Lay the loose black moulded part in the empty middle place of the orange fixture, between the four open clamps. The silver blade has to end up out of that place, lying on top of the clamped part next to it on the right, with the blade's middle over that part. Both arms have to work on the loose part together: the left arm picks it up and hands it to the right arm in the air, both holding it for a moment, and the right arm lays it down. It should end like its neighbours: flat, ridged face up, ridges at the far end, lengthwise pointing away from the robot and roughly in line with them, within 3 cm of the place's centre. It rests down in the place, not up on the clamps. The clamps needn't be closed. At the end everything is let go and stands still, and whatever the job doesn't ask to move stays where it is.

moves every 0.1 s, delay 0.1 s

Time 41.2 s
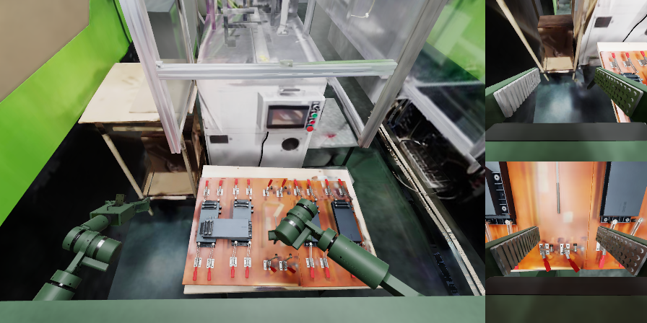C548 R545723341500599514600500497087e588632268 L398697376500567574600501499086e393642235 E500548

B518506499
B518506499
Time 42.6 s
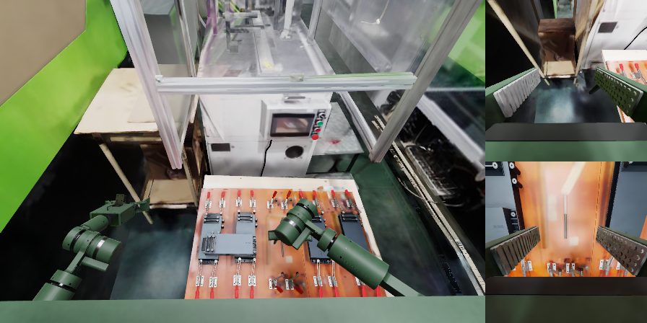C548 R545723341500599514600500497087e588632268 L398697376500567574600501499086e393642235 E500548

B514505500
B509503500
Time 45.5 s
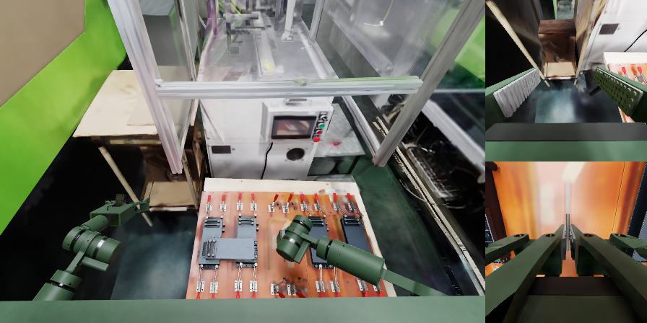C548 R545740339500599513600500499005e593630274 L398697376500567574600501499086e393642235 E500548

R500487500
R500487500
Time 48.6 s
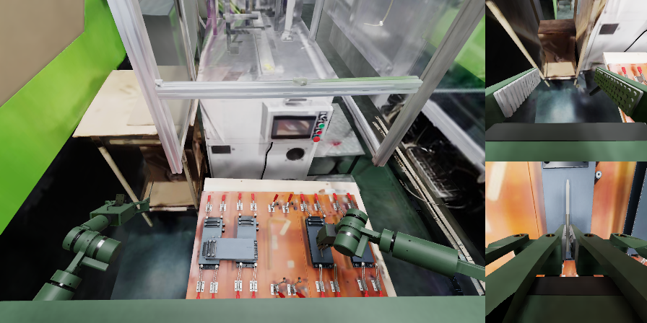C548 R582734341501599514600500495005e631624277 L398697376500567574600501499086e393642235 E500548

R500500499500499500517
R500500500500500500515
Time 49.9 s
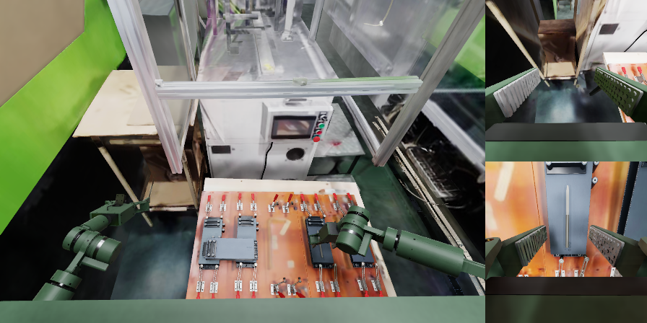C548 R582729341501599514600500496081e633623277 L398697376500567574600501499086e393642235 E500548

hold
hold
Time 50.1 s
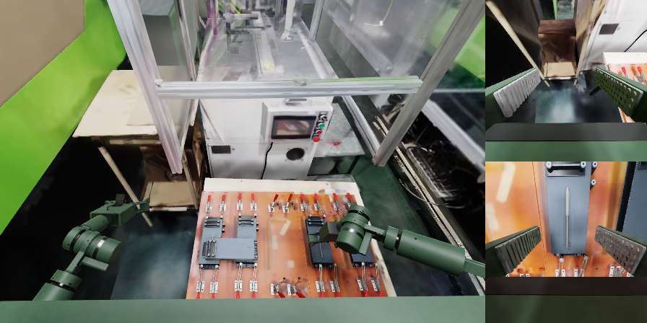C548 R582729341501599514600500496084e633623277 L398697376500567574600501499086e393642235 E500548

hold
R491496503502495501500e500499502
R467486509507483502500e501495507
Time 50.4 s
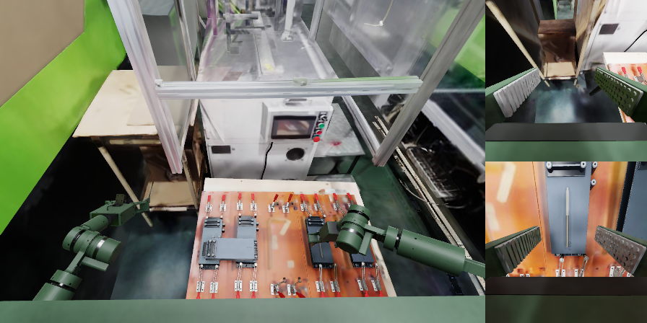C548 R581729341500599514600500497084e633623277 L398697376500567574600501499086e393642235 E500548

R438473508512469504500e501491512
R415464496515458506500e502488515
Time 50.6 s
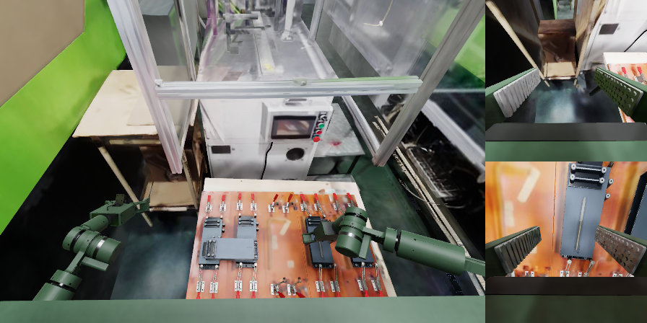C548 R567722343492597523598503522084e633621280 L398697376500567574600501499086e393642235 E500548

R405461475515452506500e502487517
R409462452514452507500e501486516
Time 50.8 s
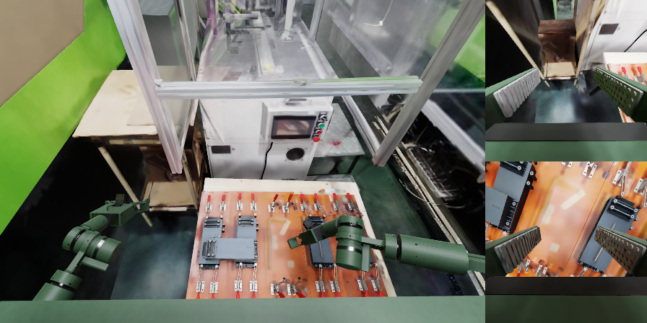C548 R546714338478593529583503556084e633618283 L398697376500567574600501499086e393642235 E500548

R423467438511457508500e503487514
R446475439507466506500e502490511
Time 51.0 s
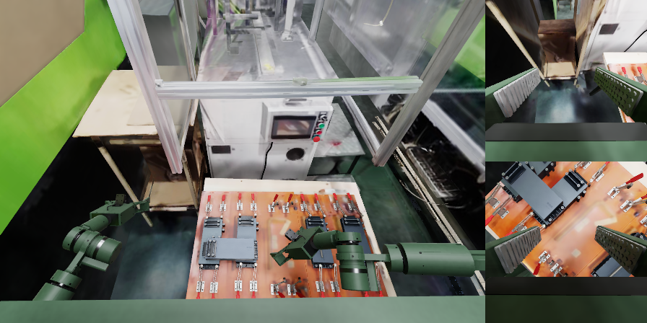C548 R528706324462589526560501580084e634616286 L398697376500567574600501499086e393642235 E500548

R470484459504479504500e501494507
R490494484502492501500e500498503
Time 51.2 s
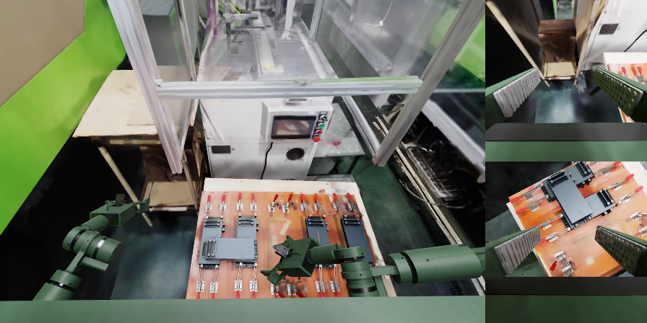C548 R521703315455587522545501589084e634614288 L398697376500567574600501499086e393642235 E500548

R499499498
hold
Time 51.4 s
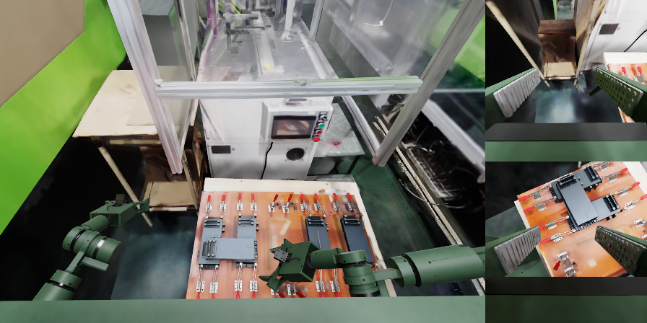C548 R521703314455587522544500590084e634614288 L398697376500567574600501499086e393642235 E500548

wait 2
L504502500500501500500e500500501
L514506501498504500500e500500505
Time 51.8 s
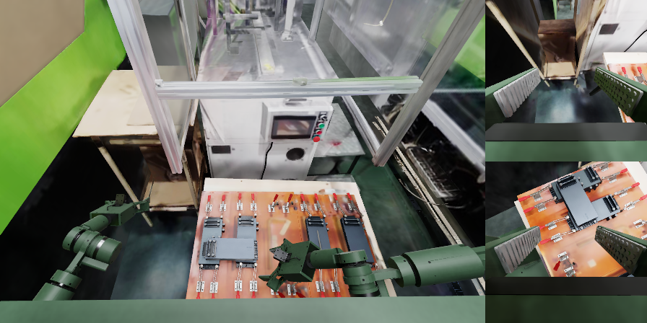C548 R521702314455587522544500590084e634614288 L399698376500567574600501499086e393642236 E500548

L528512501496509501500e501500510
L541516501496513501500e502500514
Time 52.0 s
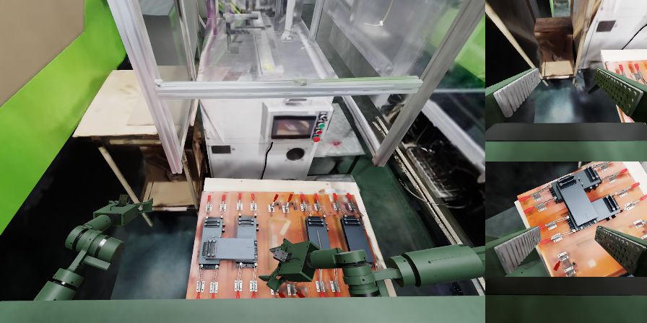C548 R521702314455587522544500590084e634614288 L403700376503568573600502494086e394642237 E500548

L551520499495517501500e502500518
L560522497494520502500e502499523
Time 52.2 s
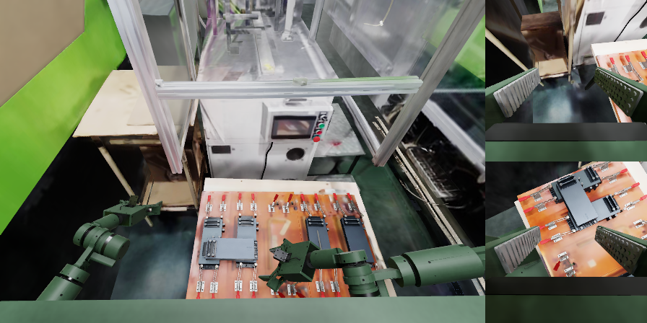C548 R521702314455587522544500590084e634614288 L416705376513572568598502479086e394642241 E500548

L566523493494523503500e503498526
L569522488494526503500e503497528
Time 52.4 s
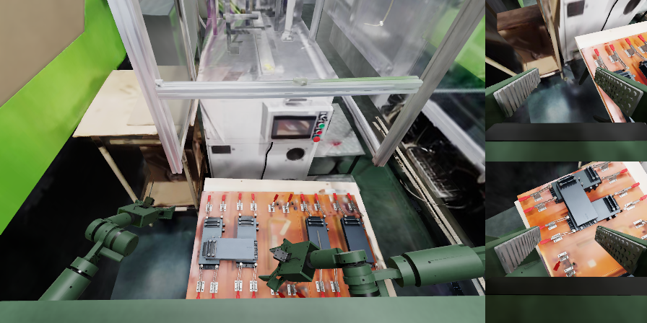C548 R521702314455587522544500590084e634614288 L431711374523576561592503462086e394641247 E500548

L569521483494527503500e503495530
L566519478495529504500e503494531
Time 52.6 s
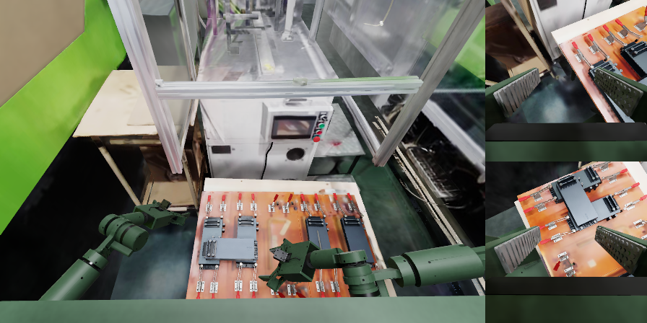C548 R521702314455587522544500590084e634614288 L446716370533579552582502443086e395640253 E500548

L562517474496530504500e504493531
L555516471496529504500e504491530
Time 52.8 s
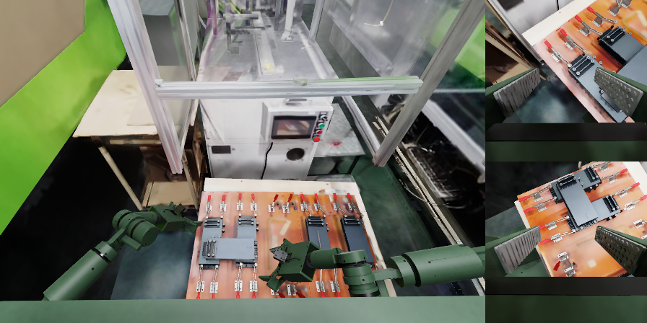C548 R521702314455587522544500590084e634614288 L457719366540581543571503430086e395639258 E500548

L547514469497529503500e504490529
L539511469498528503500e504490527
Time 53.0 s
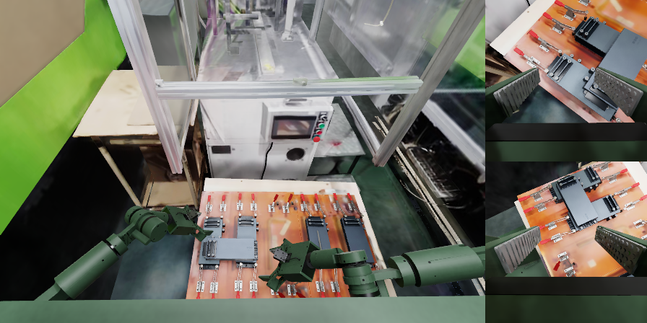C548 R521702314455587522544500590084e634614288 L468722359546583531553502415086e396637264 E500548

L530510470498525503500e504489526
L522508472498523502500e503489524
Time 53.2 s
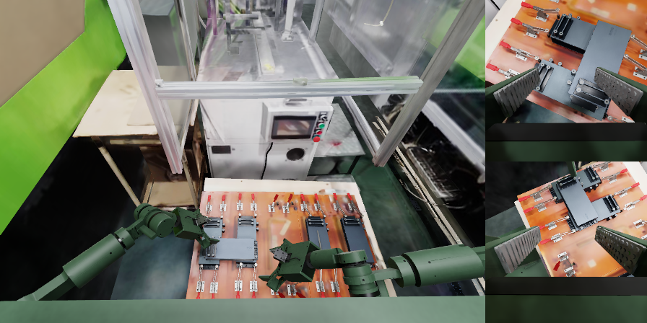C548 R521702314455587522544500590084e634614288 L478726350550585517530501405086e397634271 E500548

L516506475499521502500e503490521
L511505480500518502500e503491517
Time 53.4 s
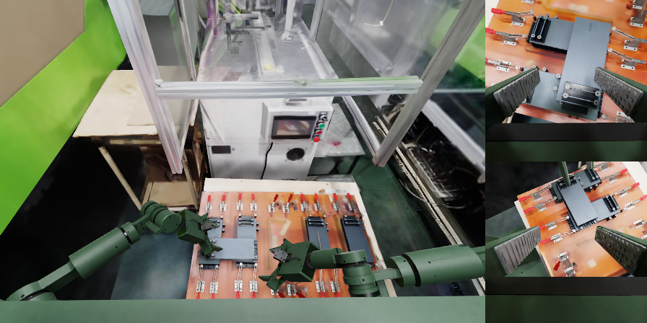C548 R521702314455587522544500590084e634614288 L480727345550586510518501402086e398633275 E500548

L506504484499514501500e502492514
L504502489499509500500e501494510
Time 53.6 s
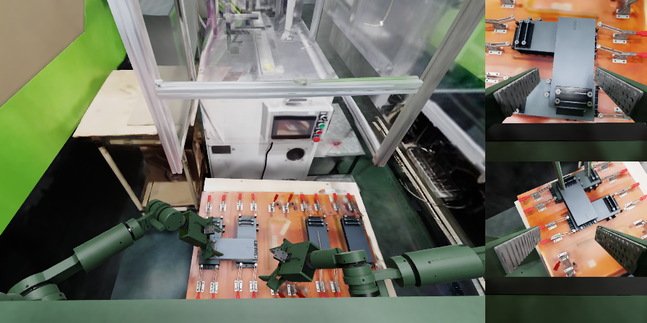C548 R521702314455587522544500590084e634614288 L483728340550586501503500400086e398631279 E500548

L502501495500505500500e500497505
Le500499502
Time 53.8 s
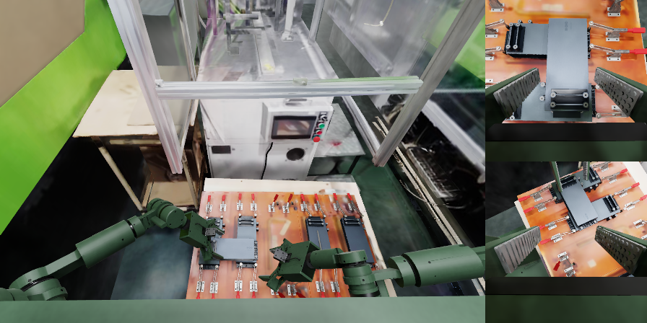C548 R521702314455587522544500590084e634614288 L483728339550586500500500400086e399630280 E500548

hold
hold
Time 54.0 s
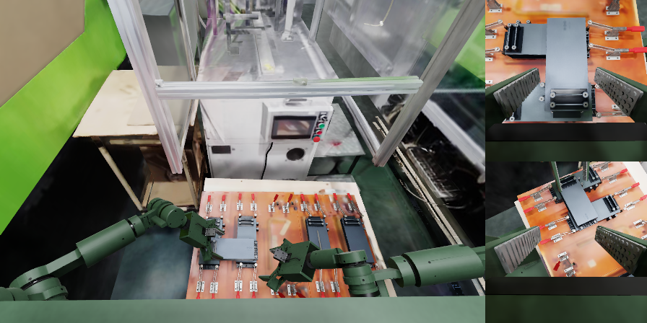C548 R521702314455587522544500590084e634614288 L483728339550586499499500400086e399630280 E500548

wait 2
L501504500
L502508500
L504510500
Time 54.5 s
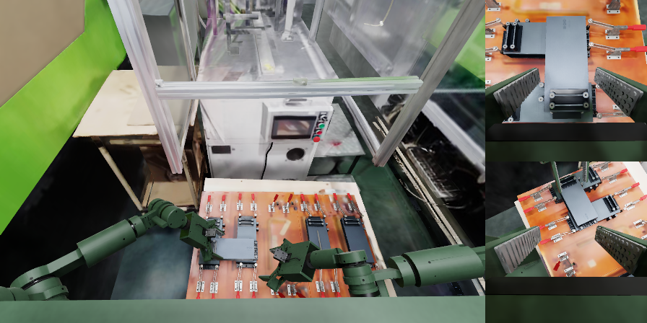C548 R521702314455587522544500590084e634614288 L483730339550587499498500400086e400629281 E500548

L505510500
L503505500
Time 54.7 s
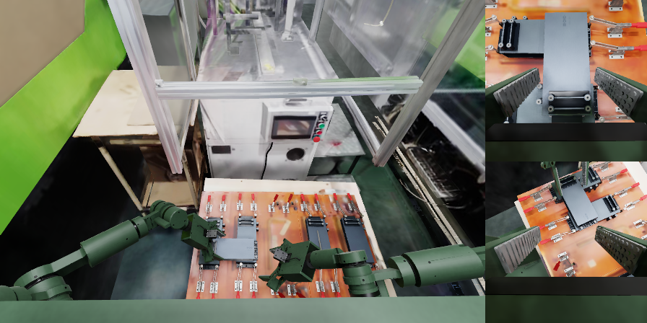C548 R521702314455587522544500590084e634614288 L485732339550587499498500400086e401629281 E500548

L503505500
L504507500
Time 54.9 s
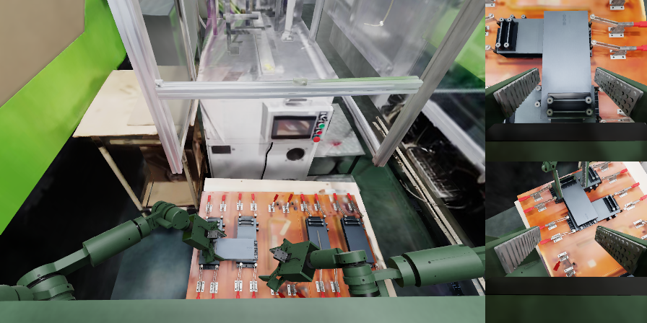C548 R521702314455587522544500590084e634614288 L485733339550587499498500400086e402629281 E500548

L504505500
L503505500
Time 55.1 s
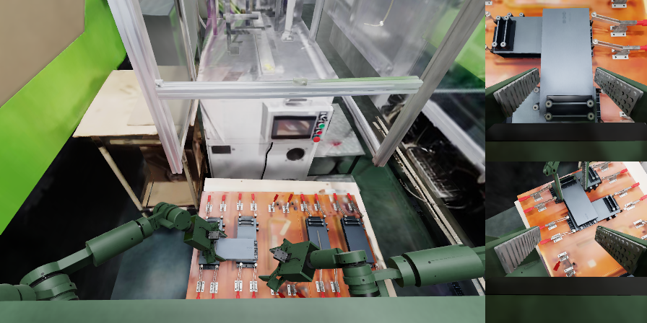C548 R521702314455587522544500590084e634614288 L486735339550587499498500400086e404629282 E500548

L503506500
L504505500
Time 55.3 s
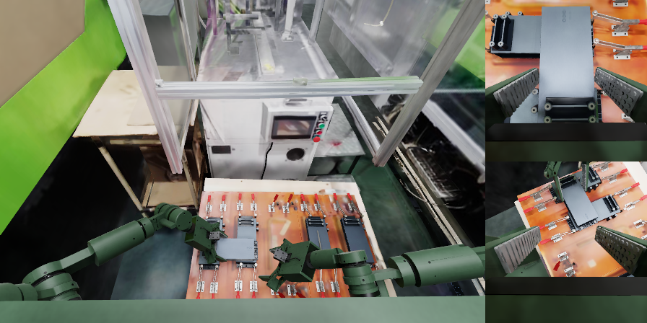C548 R521702314455587522544500590084e634614288 L486736339550587499498500400086e405628282 E500548

L502503500500500501460
L501501500500500501460
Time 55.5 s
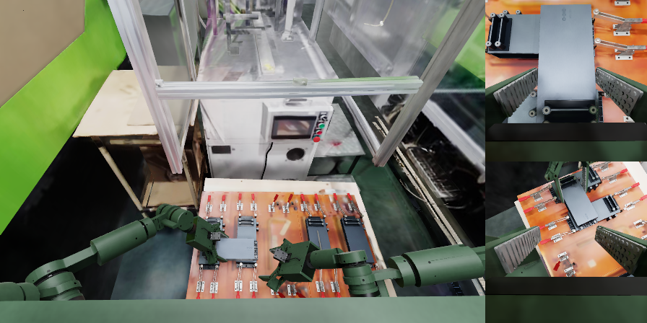C548 R521702314455587522544500590084e634614288 L487737339550587499498500400084e406628283 E500548

L500500500500500500460
L500500500500500500460
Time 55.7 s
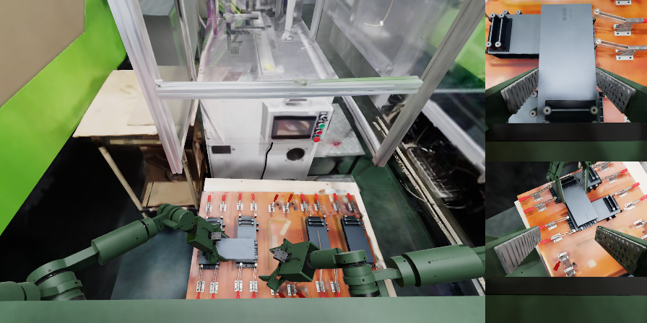C548 R521702314455587522544500590084e634614288 L487737339550587499498500400081e407628283 E500548

L500500500500500500460
L500494500
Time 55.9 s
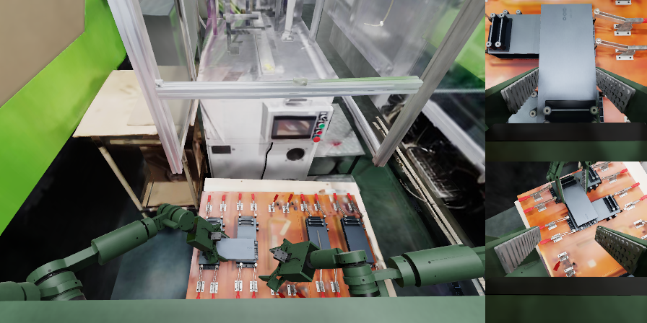C548 R521702314455587522544500590084e634614288 L487737339550587499498500400081e406628283 E500548

L500488500
L500486500
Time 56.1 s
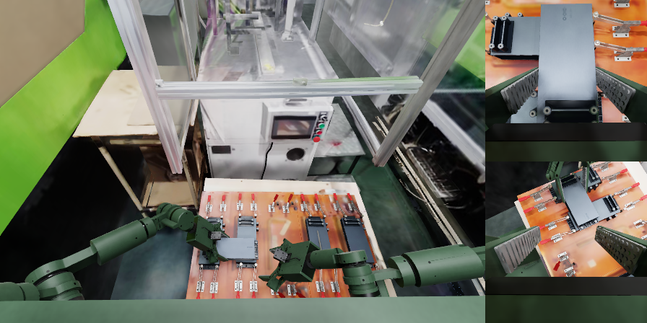C548 R521702314455587522544500590084e634614288 L487735339550587499498500400082e405628282 E500548

L500486500
L500493500
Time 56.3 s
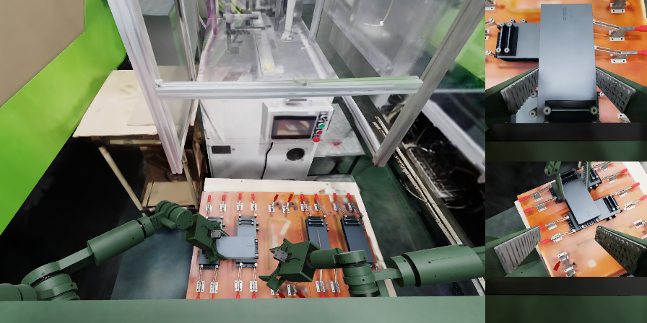C548 R521702314455587522544500590084e634614288 L487732339550587499498500400082e404629282 E500548

hold
hold
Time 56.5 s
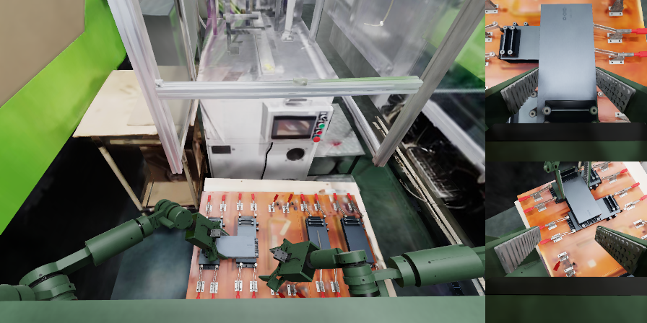C548 R521702314455587522544500590084e634614288 L487731339550587499498500400082e403629282 E500548

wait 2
L517488490500508499490e506496505
L549460465499525498490e522486517
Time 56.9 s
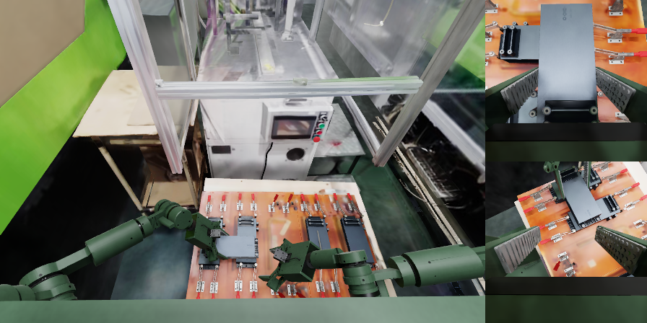C548 R521702314455587522544500590084e634614288 L490729337550587496493499400082e405627283 E500548

L564439447500536498490e533478525
L546450458501530499490e526481519
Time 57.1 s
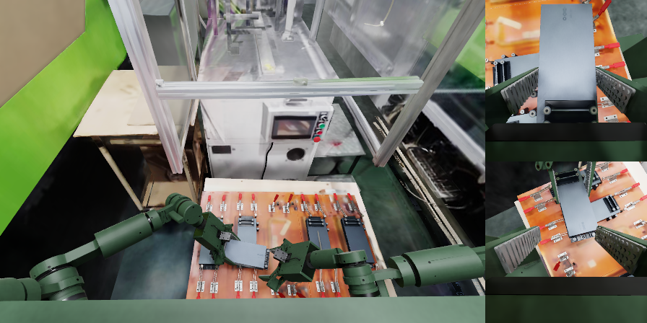C548 R521702314455587522544500590084e634614288 L500720328549586485473499404081e409625286 E500548

L517479483501513500490e513491509
L504495498
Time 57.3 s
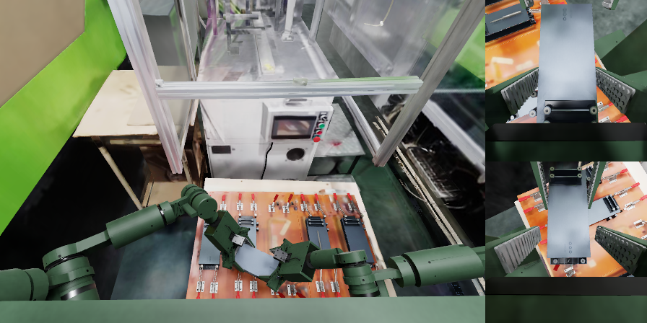C548 R521702314455587522544500590084e634614288 L508711321546586478457500410081e414622290 E500548

hold
hold
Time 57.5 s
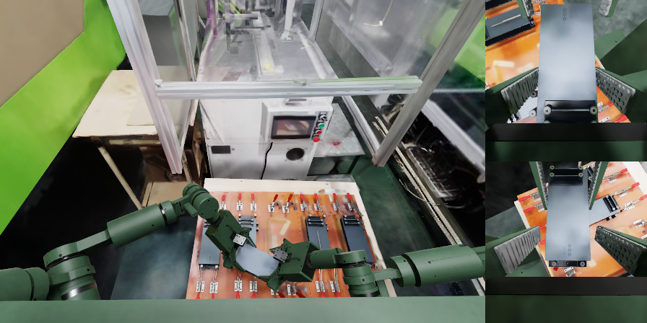C548 R521702314455587522544500590084e634614288 L508711320546586477456500410081e414621290 E500548

hold
R499504500499501500500
R498507501498501499500
R498506501
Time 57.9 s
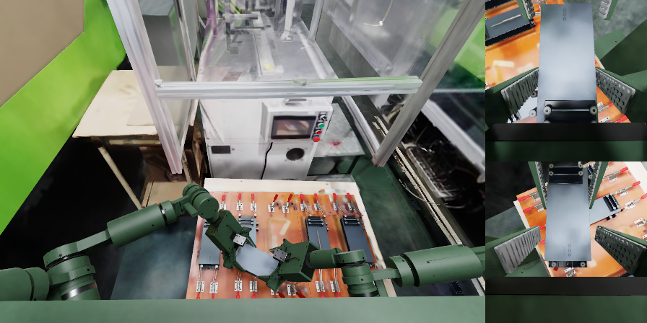C548 R520704314456587522545500590084e633614288 L508711320546586477456500410081e414621290 E500548

R498504502
R498505501
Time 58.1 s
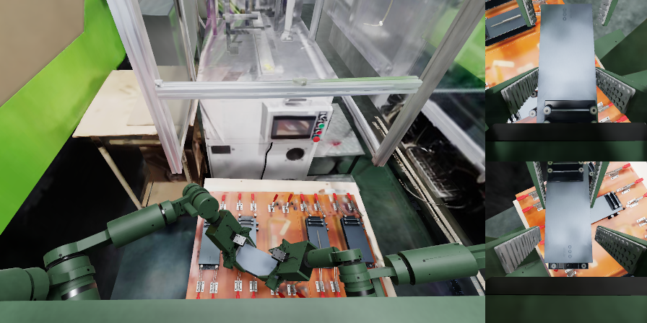C548 R520705315456587521545501589084e632614289 L508711320546586477456500410081e414621290 E500548

R498505501
R498505501
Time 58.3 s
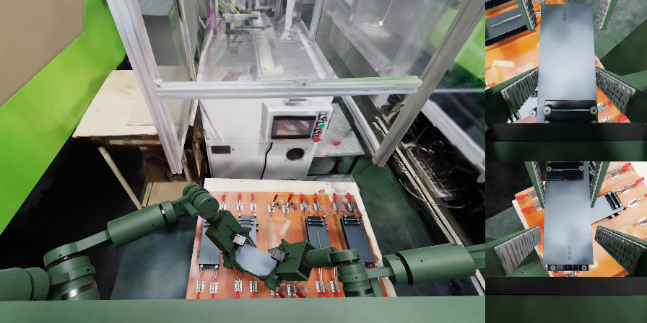C548 R520706315456587521545501589084e632614289 L508711320546586477456500410081e414621290 E500548

R498503500
R498502500
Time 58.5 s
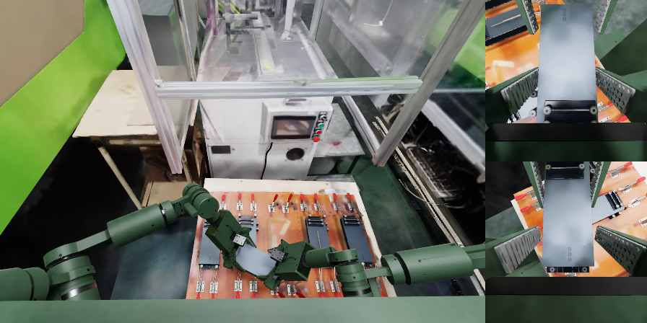C548 R519706315456587521545501589084e631615289 L508711320546586477456500410081e414621290 E500548

R499503501
R499503501
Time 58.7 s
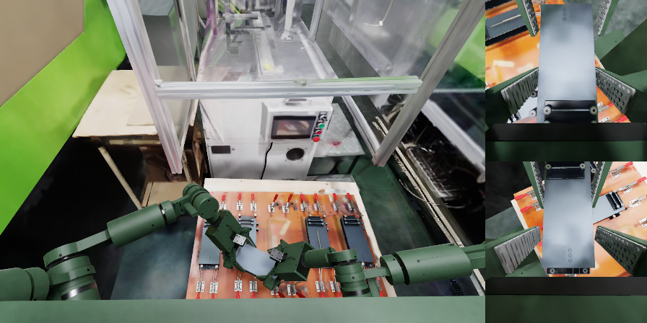C548 R519707315456587521545501589084e631615289 L508711320546586477456500410081e414621290 E500548

R498503500
R498503500
